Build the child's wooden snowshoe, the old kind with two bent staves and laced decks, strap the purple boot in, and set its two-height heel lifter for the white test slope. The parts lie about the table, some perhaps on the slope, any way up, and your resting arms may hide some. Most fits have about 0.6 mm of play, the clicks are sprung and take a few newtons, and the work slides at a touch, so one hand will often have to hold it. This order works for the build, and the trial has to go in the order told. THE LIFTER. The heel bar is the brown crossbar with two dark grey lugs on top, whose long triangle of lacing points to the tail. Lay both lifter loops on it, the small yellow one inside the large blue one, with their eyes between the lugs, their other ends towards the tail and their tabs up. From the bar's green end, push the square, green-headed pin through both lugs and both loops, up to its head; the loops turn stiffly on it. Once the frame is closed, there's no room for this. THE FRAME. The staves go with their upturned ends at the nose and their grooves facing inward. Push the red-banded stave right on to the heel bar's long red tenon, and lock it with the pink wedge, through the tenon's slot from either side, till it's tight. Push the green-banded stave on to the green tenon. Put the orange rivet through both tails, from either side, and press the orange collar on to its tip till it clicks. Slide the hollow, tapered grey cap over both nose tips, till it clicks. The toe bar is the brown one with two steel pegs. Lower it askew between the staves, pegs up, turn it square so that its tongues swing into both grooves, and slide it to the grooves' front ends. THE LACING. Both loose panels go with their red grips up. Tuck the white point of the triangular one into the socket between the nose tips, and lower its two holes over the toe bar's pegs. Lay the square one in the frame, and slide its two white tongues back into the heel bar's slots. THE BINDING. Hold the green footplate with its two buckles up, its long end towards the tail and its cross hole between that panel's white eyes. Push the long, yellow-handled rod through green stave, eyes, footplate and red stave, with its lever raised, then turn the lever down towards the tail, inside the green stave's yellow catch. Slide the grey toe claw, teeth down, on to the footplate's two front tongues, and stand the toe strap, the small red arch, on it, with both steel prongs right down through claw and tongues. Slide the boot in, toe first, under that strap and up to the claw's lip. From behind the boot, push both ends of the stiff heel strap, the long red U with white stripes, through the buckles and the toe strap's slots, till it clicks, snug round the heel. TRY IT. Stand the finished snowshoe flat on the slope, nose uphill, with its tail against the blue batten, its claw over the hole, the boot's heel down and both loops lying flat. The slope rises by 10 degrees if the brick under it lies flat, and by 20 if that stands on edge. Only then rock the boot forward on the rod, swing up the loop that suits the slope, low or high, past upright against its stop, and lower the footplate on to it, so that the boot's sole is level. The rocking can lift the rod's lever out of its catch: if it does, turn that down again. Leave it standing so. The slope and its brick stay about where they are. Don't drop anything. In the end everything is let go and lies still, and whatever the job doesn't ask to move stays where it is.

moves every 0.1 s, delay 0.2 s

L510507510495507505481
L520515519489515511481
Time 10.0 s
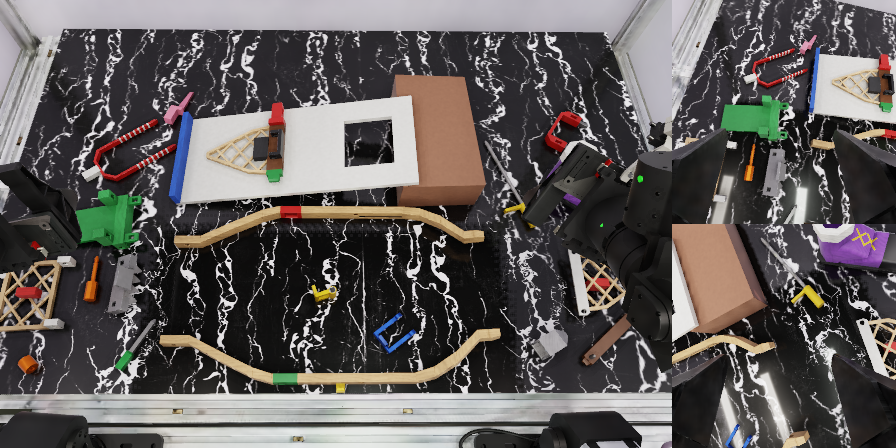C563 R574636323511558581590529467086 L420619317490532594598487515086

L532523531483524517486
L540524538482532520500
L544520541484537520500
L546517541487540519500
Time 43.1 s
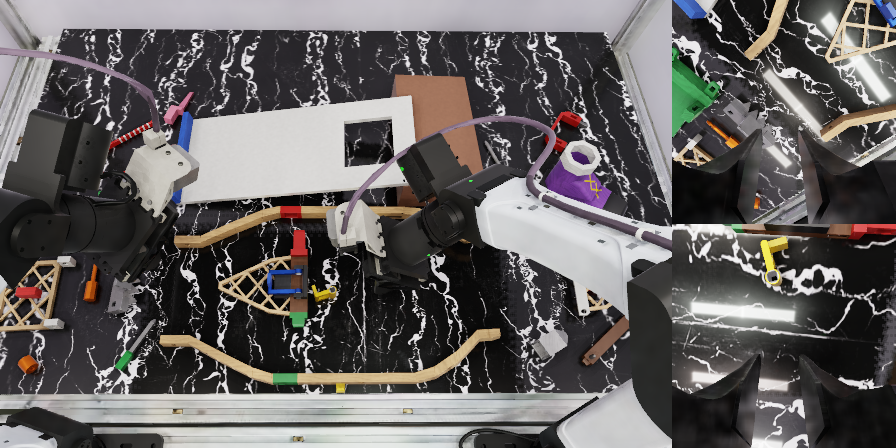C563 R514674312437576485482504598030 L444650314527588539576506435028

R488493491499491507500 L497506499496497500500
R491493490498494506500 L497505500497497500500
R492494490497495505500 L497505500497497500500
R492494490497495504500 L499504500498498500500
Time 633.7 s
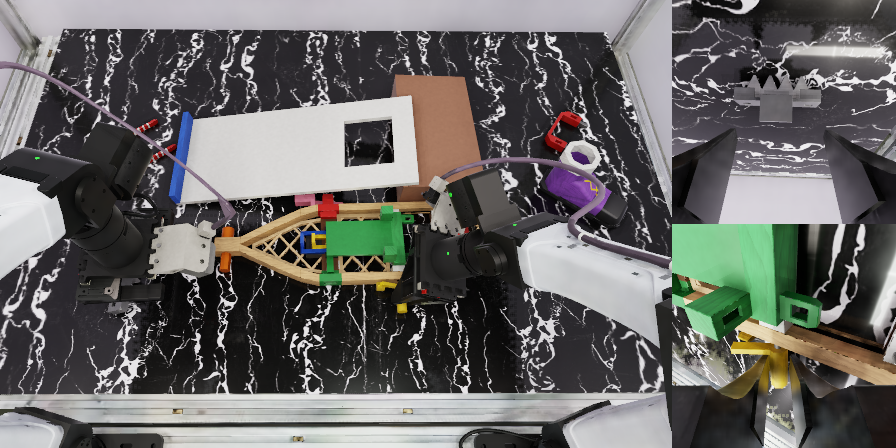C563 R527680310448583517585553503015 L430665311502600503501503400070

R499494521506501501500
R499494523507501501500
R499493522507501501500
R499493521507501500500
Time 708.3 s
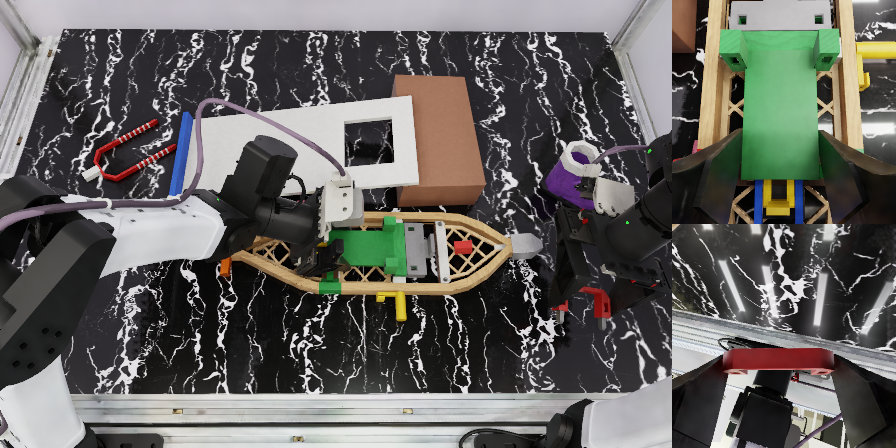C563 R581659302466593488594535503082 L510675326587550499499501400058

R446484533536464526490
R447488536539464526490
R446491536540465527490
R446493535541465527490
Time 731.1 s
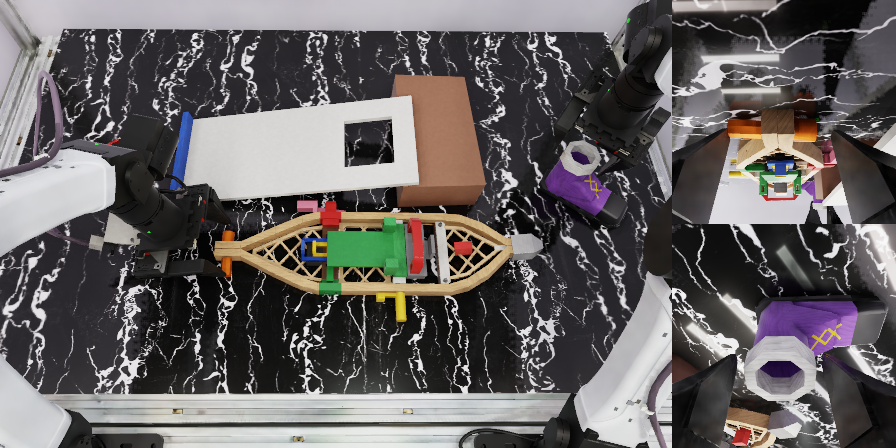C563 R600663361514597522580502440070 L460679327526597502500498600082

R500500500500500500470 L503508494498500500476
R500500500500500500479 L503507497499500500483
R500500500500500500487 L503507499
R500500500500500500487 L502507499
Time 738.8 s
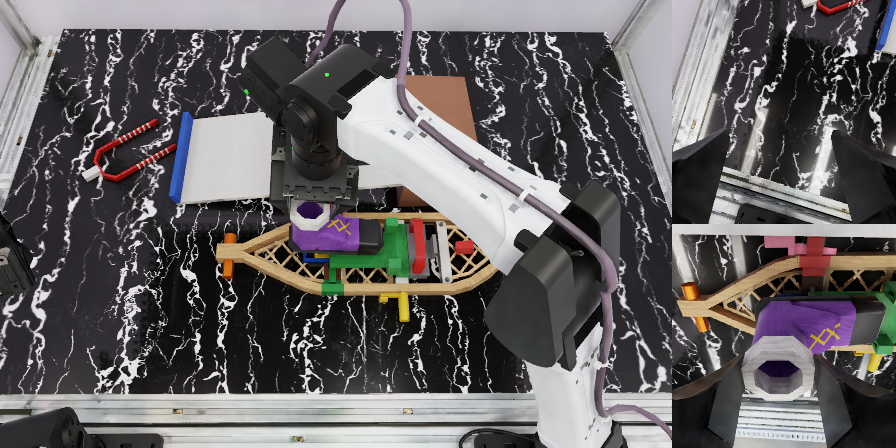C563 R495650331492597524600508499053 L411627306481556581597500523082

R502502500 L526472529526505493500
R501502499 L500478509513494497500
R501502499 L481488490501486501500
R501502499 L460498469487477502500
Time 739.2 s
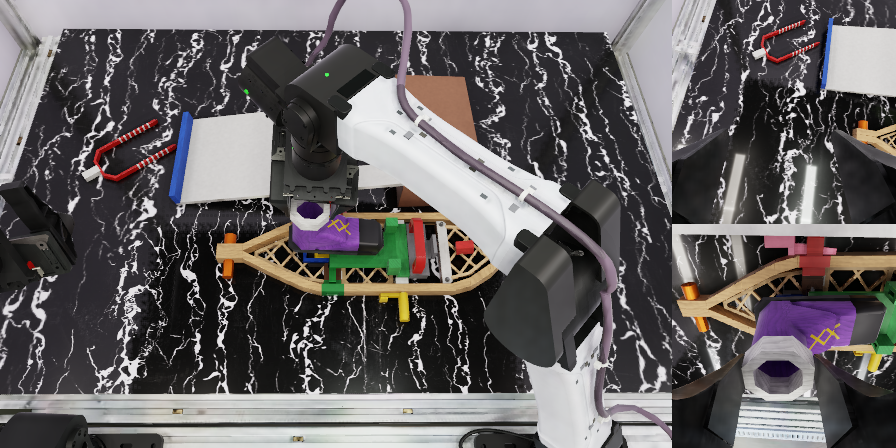C563 R495650331492597524600508499053 L420623313490538592598490515082

R501502499 L448502454479472503500
L441508444474469500500
L443518440469471497500
L448523438468474491500
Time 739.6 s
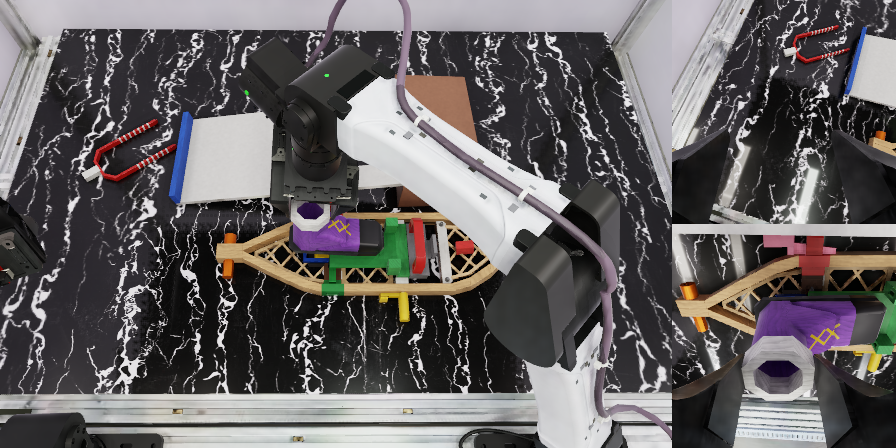C563 R495651330492597524600508499053 L405620304466547581591494542082

L455522440470479486500
L463519445476484482500
L469516452482489480500
L478511465488494482500
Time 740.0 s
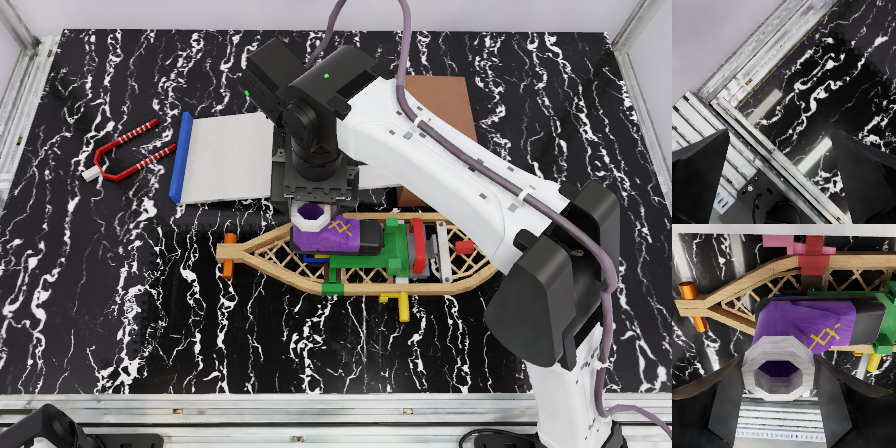C563 R495651330492597524600508500053 L384627284446571545566503575082

L485506475493498485500
L508508498501503486500
L528511515506504485500
L549517529510502481500
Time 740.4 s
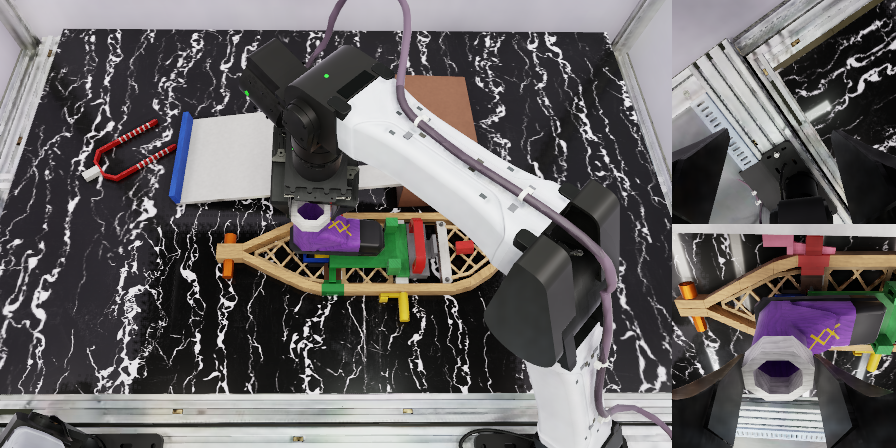C563 R495651330492597524600508500053 L376632273455585528555501583082

L562525537511499475500
L569531539510494470500
L568532538507490468500
L567530537504487468500
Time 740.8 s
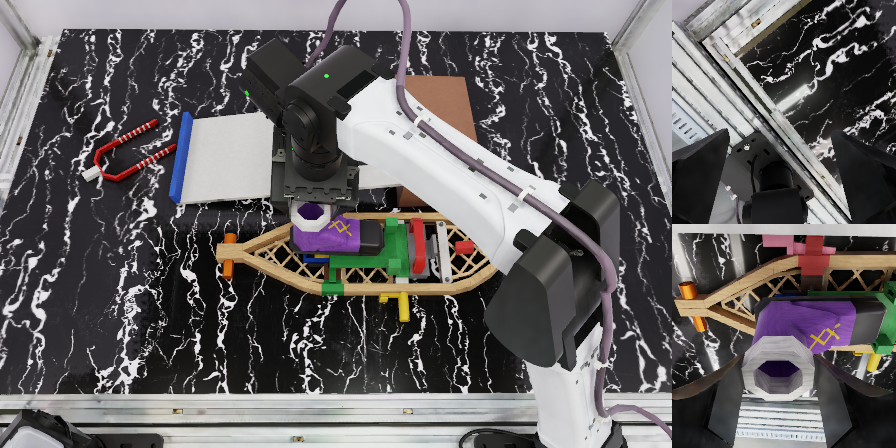C563 R495651330492597524600508500053 L389637283470588538558485580082

L565528537501485469500
L562527539498483471500
L561527541495482472500
L560528541492481474500
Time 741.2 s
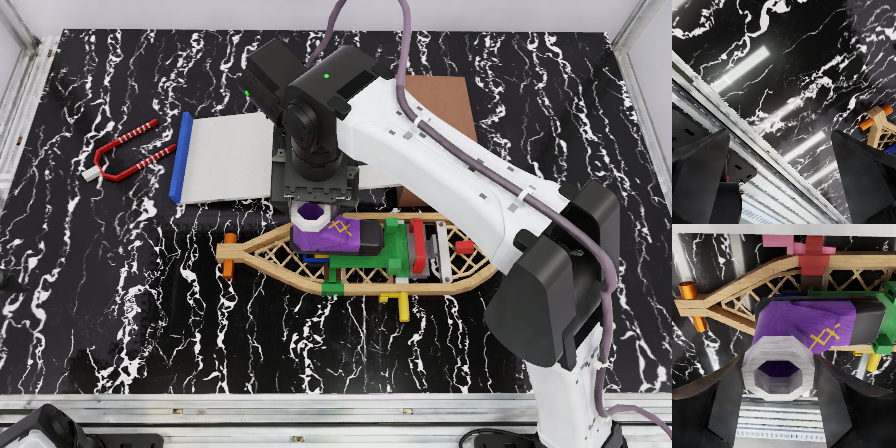C563 R495651330492597524600508500053 L409647294493592538548470583082

L559527541490480476500
L559526541488480478500
L559525541487481480500
L559525541485481483500
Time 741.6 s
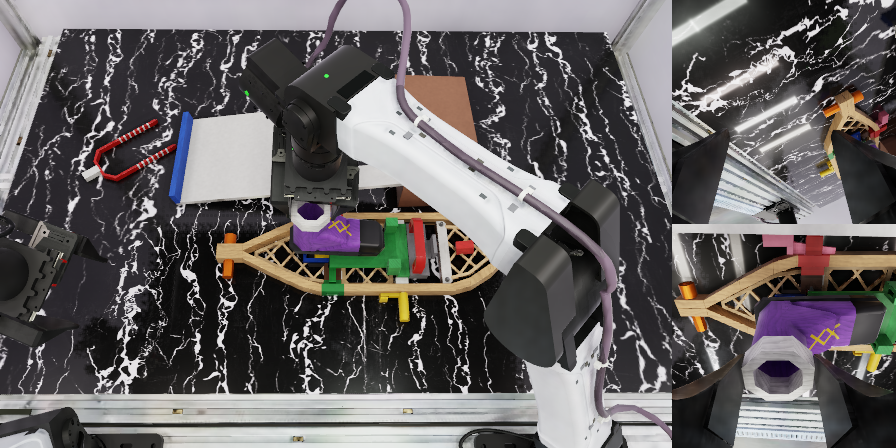C563 R495651330492597524600508500053 L425655304509596528533471590082

L560523541484482485500
L558518542484482488500
L556515542485483490500
L546510533487485493500
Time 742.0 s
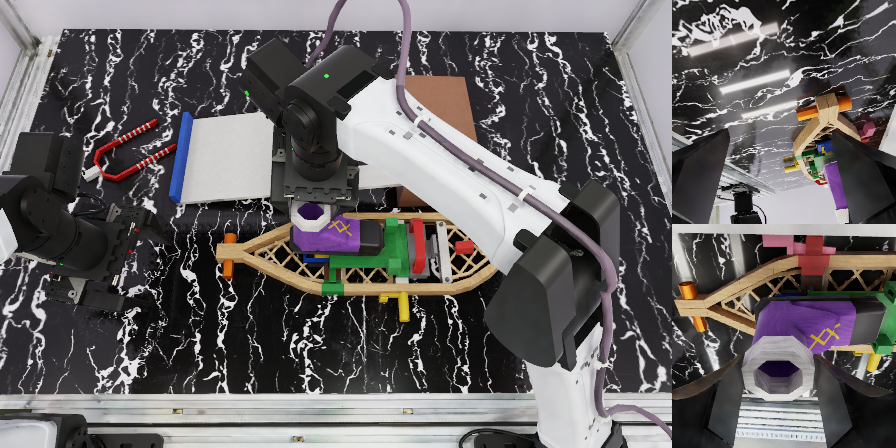C563 R495651330492597524600508500053 L443667314520597511517485597082

L538508524488488495500
L523501511491491496500
L514497503494494497500
L507496497495497498500
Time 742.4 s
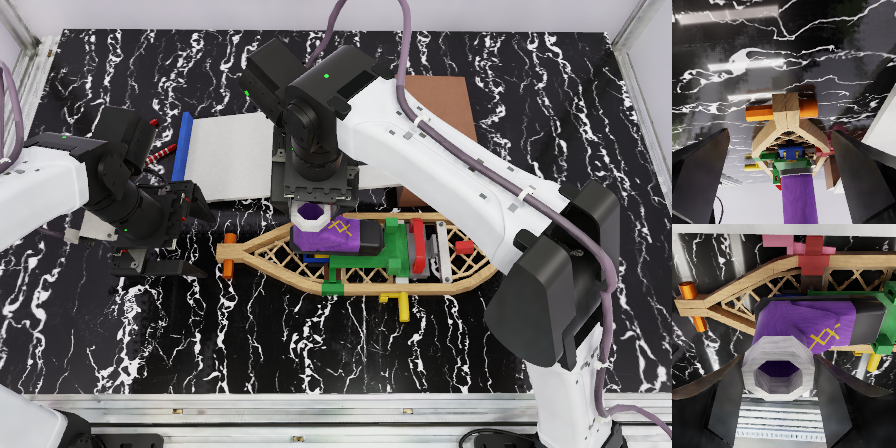C563 R495651330492597524600508500053 L456672326524597503504496600082

L506495496496499498500
L506495495496500498500
L506496495496500498500
L505497494496501499500
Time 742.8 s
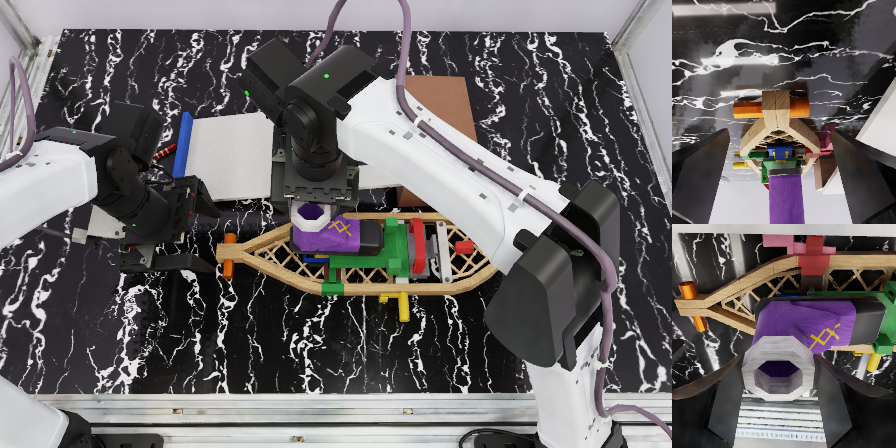C563 R495651330492597524600508500053 L457672327524597503500497600082

L503499494497501499500
L501501494
L500501496
L499501498
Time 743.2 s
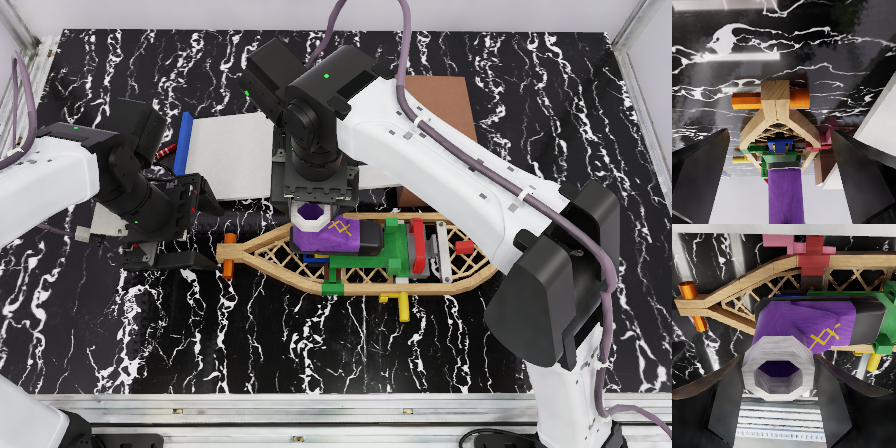C563 R495651330492597524600508500053 L458671327526597501501499600082

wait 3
L503509498500500501500
L505515496
L507518494499499501500
L506520496
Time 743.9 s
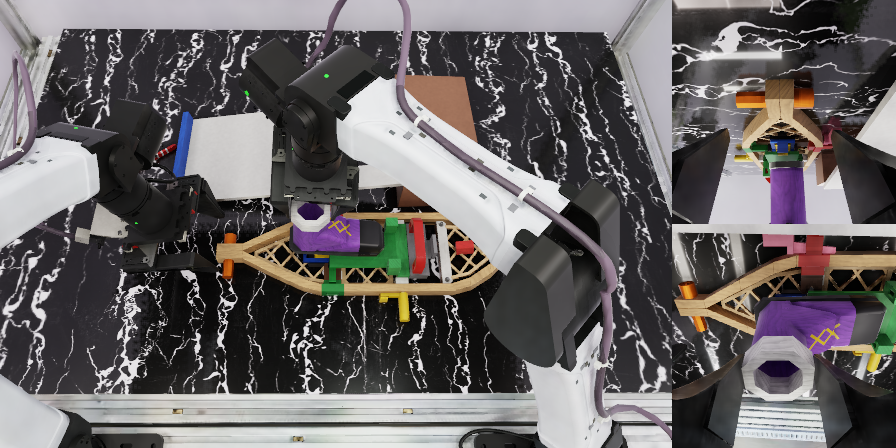C563 R495651330492597524600508500053 L459672326526597500501500600082

L504517501
L503515503
L502514503
L502512502
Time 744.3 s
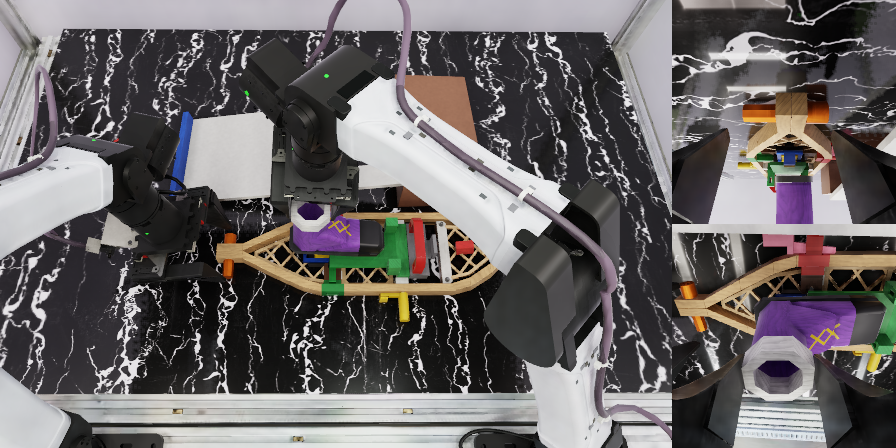C563 R495651330492597524600508500053 L461676324526597498501502600082

L502512501
L502513501
L502512500
L501509501
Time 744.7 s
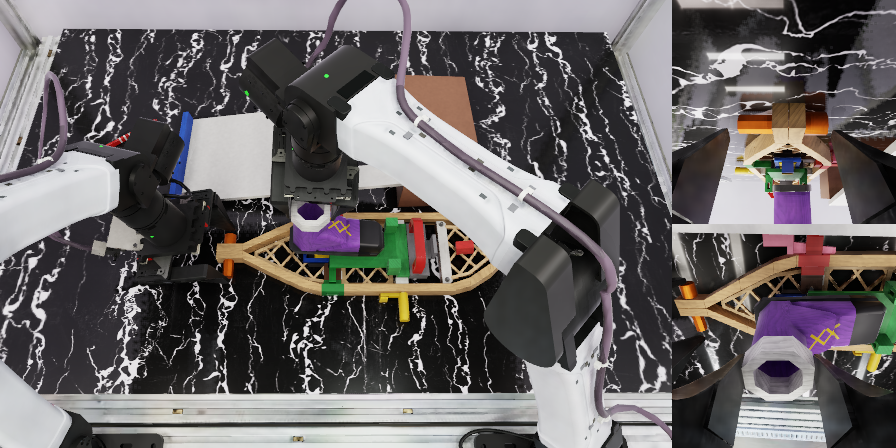C563 R495651330492597524600508500053 L462679324526597499501501600082

L500506501
L499504501
L499504500
L499504500
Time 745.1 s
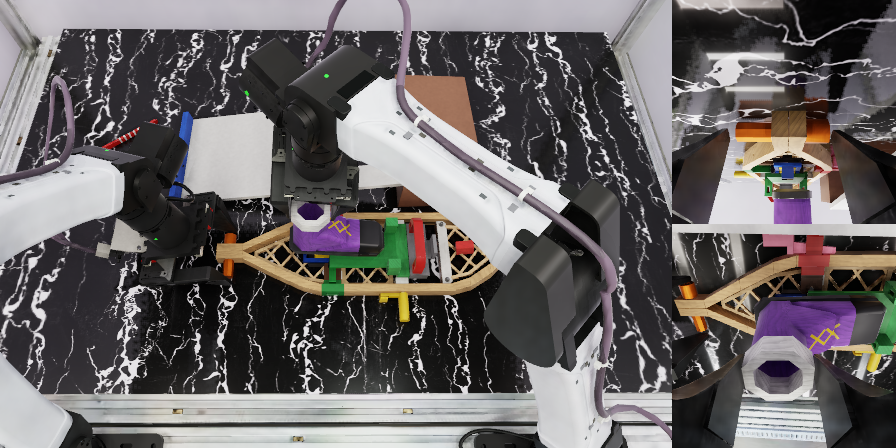C563 R495651330492597524600508500053 L462680325526597499500501600082

L499504500
L499503500
L499502500
L499502500
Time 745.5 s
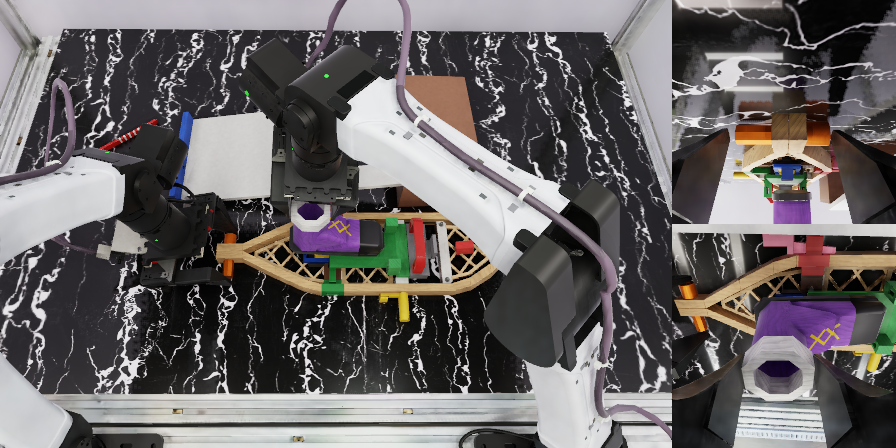C563 R495651330492597524600508500053 L462681324526597499500501600082

hold
hold
hold
hold
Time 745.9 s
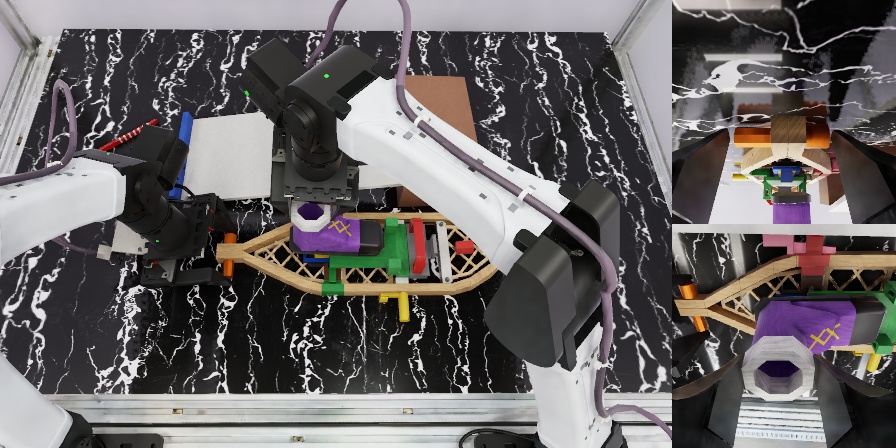C563 R495651330492597524600508500053 L462681325525597500500500600082

L500500500500500500476
L500499500500500500476
L500500500500500500483
L500499499500500500489
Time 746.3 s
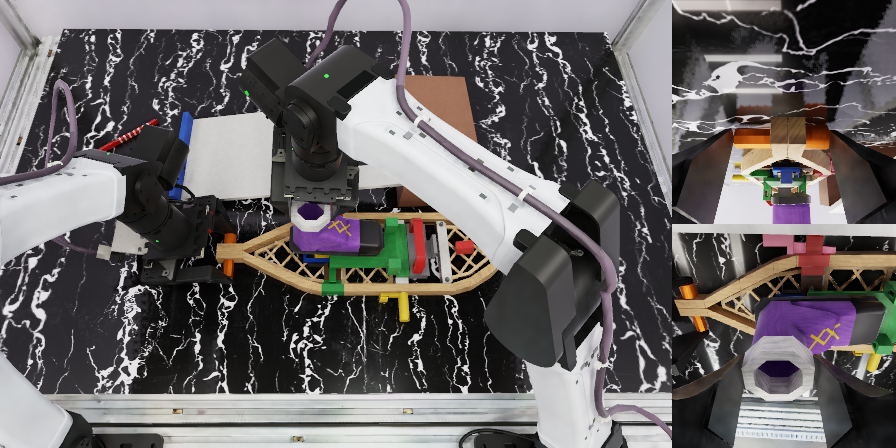C563 R495651330492597524600508500053 L462681325525597500500500600071

L500499499500500500489
L500500499500500500489
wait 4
R501503497
R502505495501499500490 L500501500
R505506494 L500501499
R506501497503500502490
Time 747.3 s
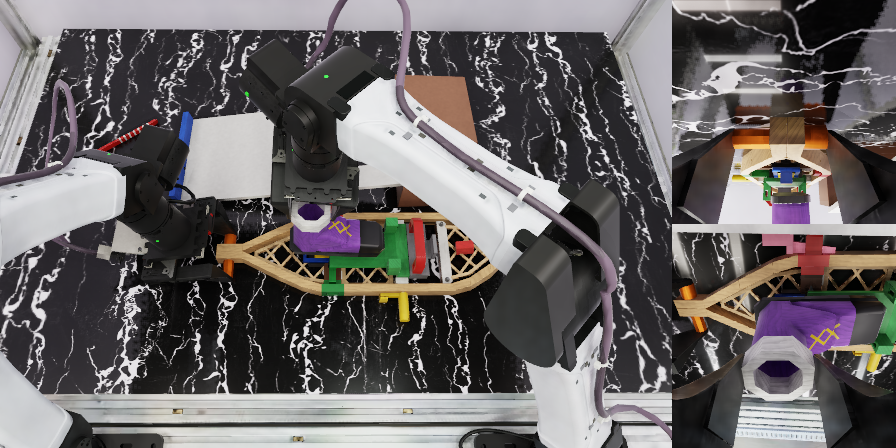C563 R496653329494597523600507500053 L462681325525597500500500600071

R507495501505500503490
R509496503504499502490
R511497504503499501490
R515499504
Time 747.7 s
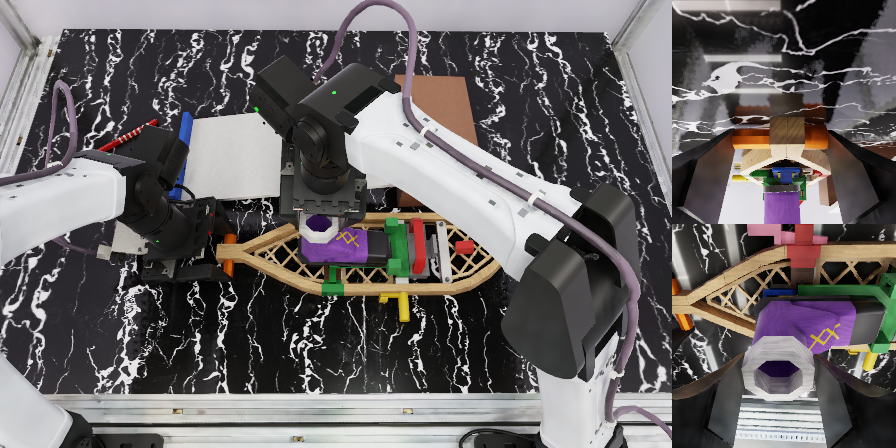C563 R498654327492597524600508500053 L462681325525597500500500600071

R514499504
R515500504501500498490
R516502503501500496490
R515502502500500495490
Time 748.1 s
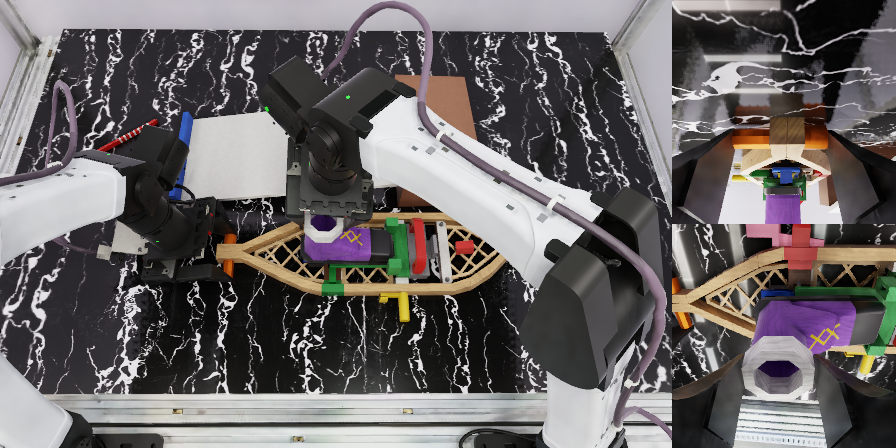C563 R500653328491596525600509501053 L462681325525597500500500600071

R516503502501501495490
R518504503501501494490
R519504503501501494490
R517504503500502494490
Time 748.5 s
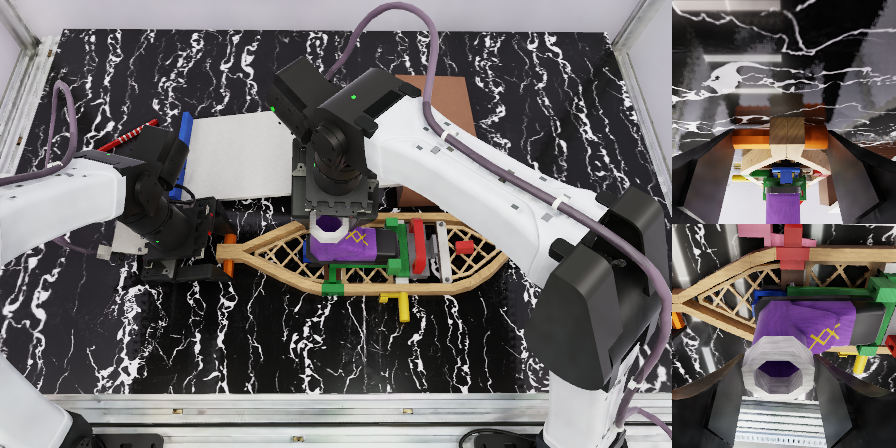C563 R501654327492596525600508502053 L462681325525597500500500600071

R515503503500502495490
R513503503500502495490
R511502503501501496490
R510502502501501496490
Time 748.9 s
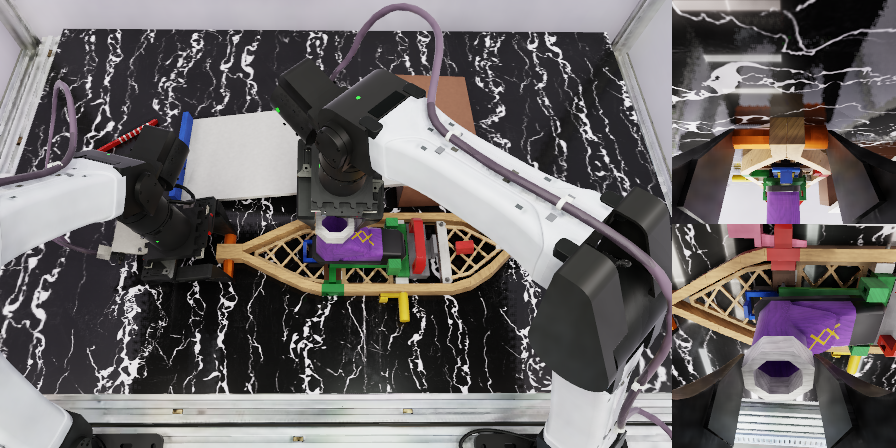C563 R503654328493597525600506502053 L462681325525597500500500600071

R510502502501501496490
R509501502500501497490
R508501502500501497490
R507501502
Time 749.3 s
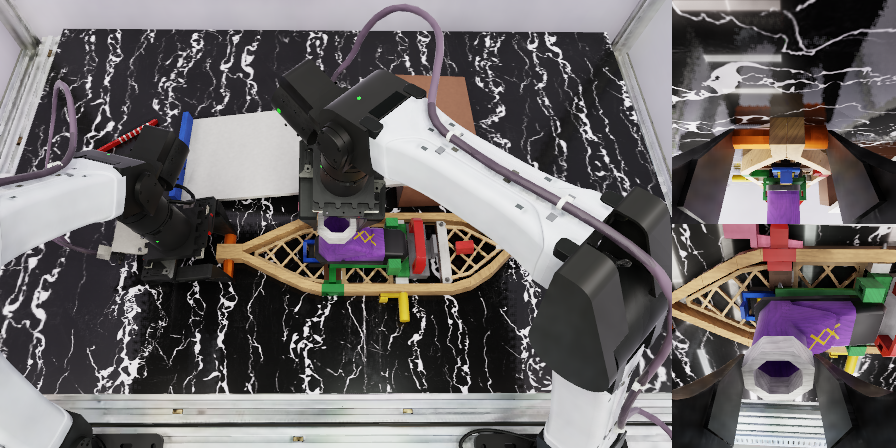C563 R504654328494597525600506501053 L462681325525597500500500600071

R505501501
R504501501
hold
R496500500
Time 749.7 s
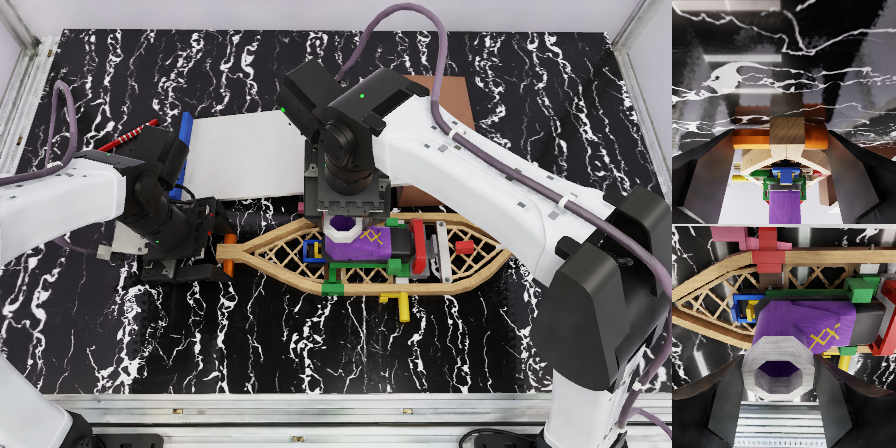C563 R507655328498597525600502500053 L462681325525597500500500600071

R494500500
R494500500
R494500500
R494500500
R495500500
R495500500
R495500500
R496500500
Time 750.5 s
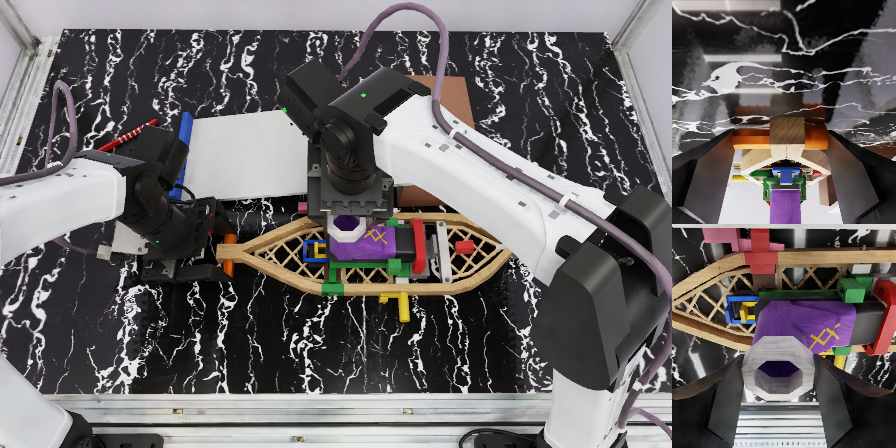C563 R507655328498597525600501500053 L462681325525597500500500600071

R497500500
R498500500
hold
hold
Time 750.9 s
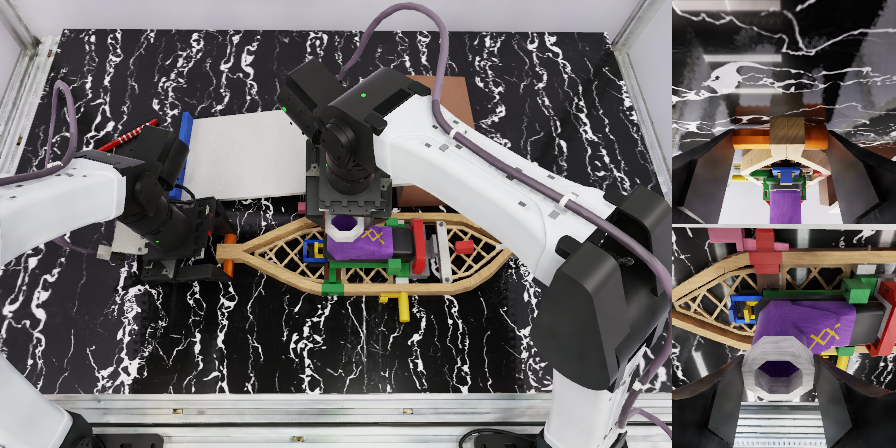C563 R506655328497597525600503501053 L462681325525597500500500600071

hold
R505501500500500499490
R511502500500500498490
R515503499500500497490
R518503498500500496490
R521501498500500496490
R523501499500500496490
R526502498499500494490
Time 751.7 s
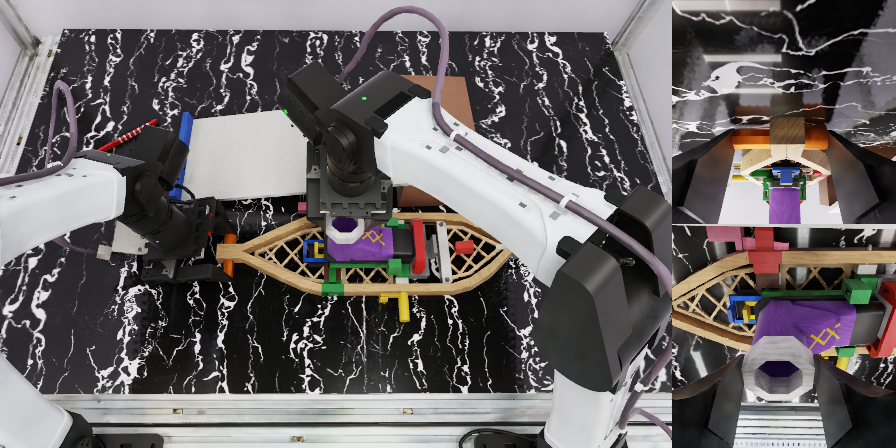C563 R507655328497597525600503501053 L462681325525597500500500600071

R526502498499500493490
R524502497499500493490
R524503496499500492490
R523503496499500492490
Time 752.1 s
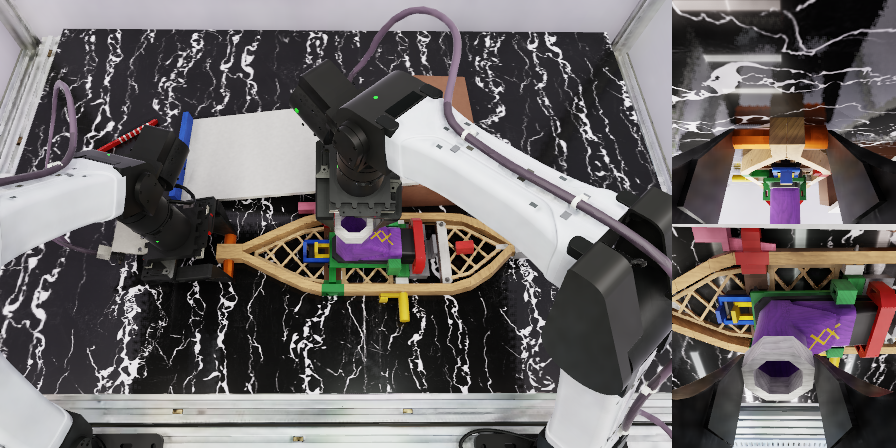C563 R510656328498597525600502501053 L462681325525597500500500600071

R521502496499500492490
R517502497499500494490
R514501497499500495490
R511501498500500496490
R511501498500500497490
R508500499500500498490
R505500499500500499490
R504499499
R504499499
R504499499
R504499499
R504499499
R504499499
R504499499
R504499499
R504500499
R504500499
R504500499
R503500500
R503500500
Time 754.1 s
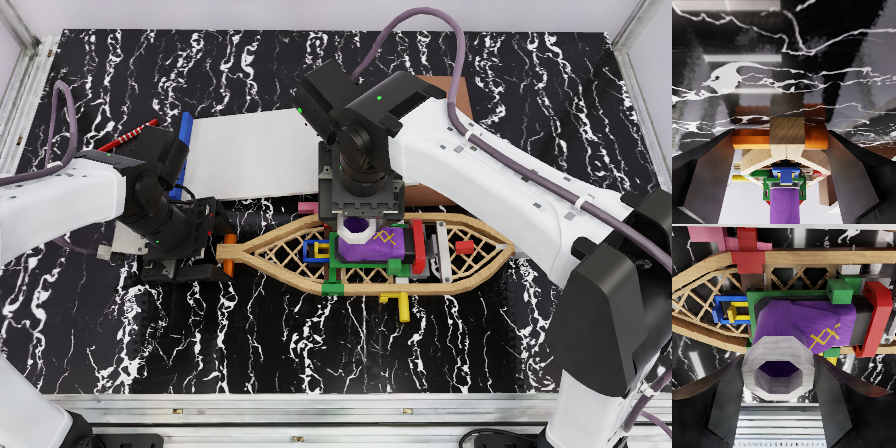C563 R511656328498597525600502501053 L462681325525597500500500600071

R502500500
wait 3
L500498499
L500496499
L500496499
L500496499
L500496500
L500496501
L500496501
L500496501
L500496501
L500497501
L500497501
L500497501
L500497501
L500497502
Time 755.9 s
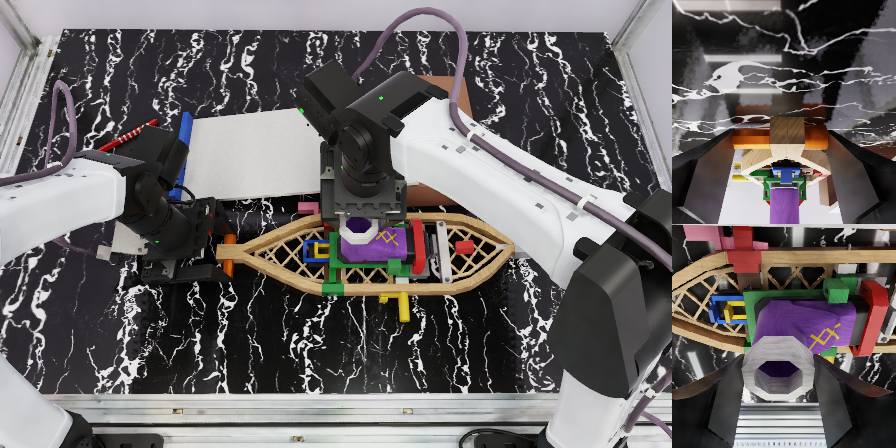C563 R511655328499597525600501501053 L462681324525597500500500600071

L500498502
L500498503
L501498503
L501498503
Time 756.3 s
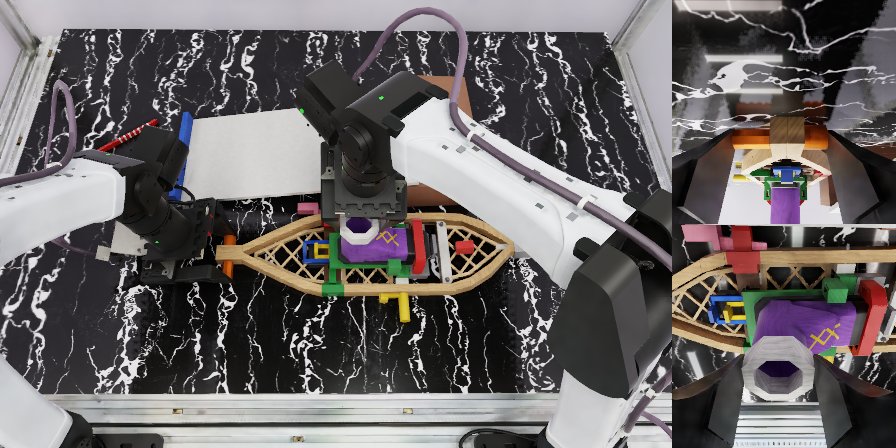C563 R511655328499597525600501501053 L462681324525597499500501600071

L501498503
L501498503
L501498503
L501499503
L501499503
L501499503
L501499503
L500499503
L500499502
hold
R499500500500500501533 L500499501501500500514
R499501500500500501533 L500499501501500500513
R498501500499500501528 L500500501501500500511
R498501500 L500503499
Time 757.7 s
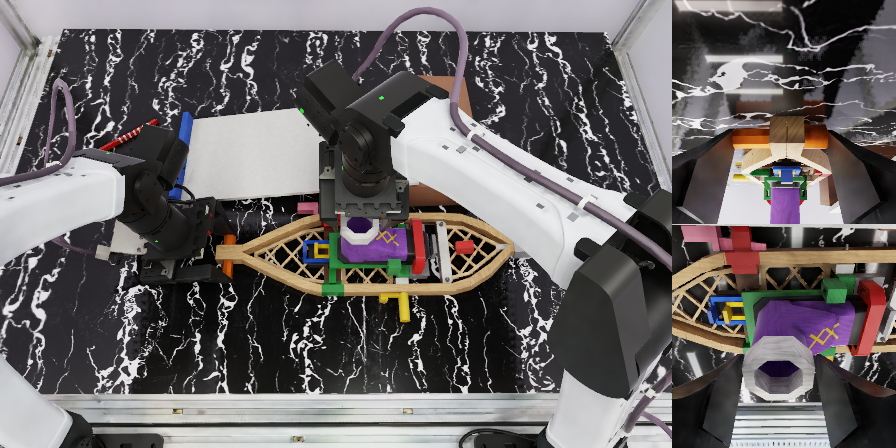C563 R512655328499597525600501501083 L462680325525597500500500600082

R498491497 L496499496
R498481494 L494491496
R500469491497496501500 L488478498499503500500
R500457490496492502500 L483465500501506499500
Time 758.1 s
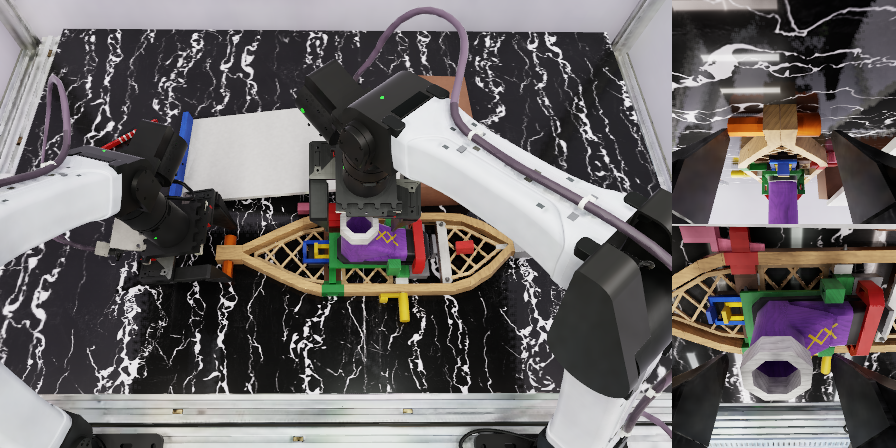C563 R512655327500597524600499501085 L462679325525597502500498600083

R506462492491480506500 L473466505506518497500
R514475491484469507500 L465474506509530496500
R522489490480461510500 L462486506512540495500
R522495491480455514500 L462493505514546495500
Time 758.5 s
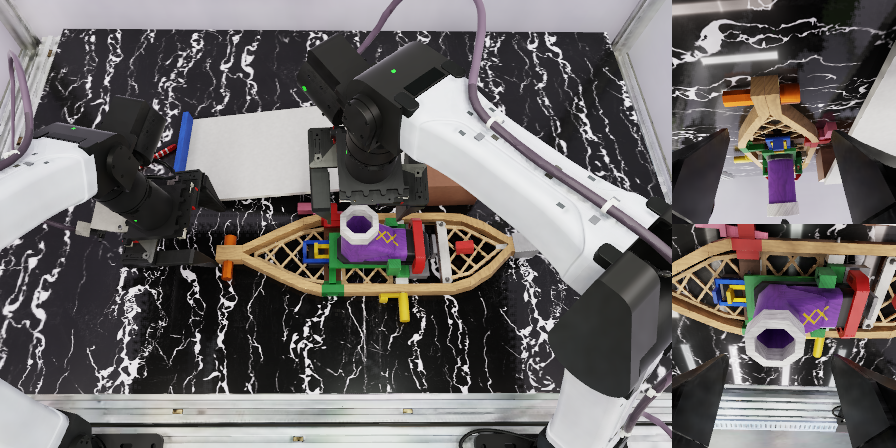C563 R514645327495598520599502512085 L456667330527596507509490599083

R516500491483452520500 L465500505516550495500
R513502491486450525500 L466504506517551495500
R510503493493451531500 L467505508520551495500
R510505493498453535500 L466506510522550496500
